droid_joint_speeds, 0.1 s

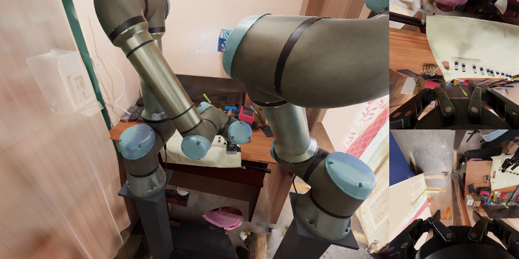R joints 45 -126 110 -95 -71 -40, 374 -376 432, 46 0 -89, 2 100 1, 88. L joints -6 -90 146 -123 -39 -119, 314 33 88, 80 17 -57, -21 98 0, 64. Camera -434 2 600, 80 20 -56, 24 -97 -1

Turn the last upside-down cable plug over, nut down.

[0.00, 0.00, 0.00, 0.00, 0.00, 0.00, 0.00, 0.00, -0.18, -0.07, 0.25, 0.00, 0.00, 0.00]
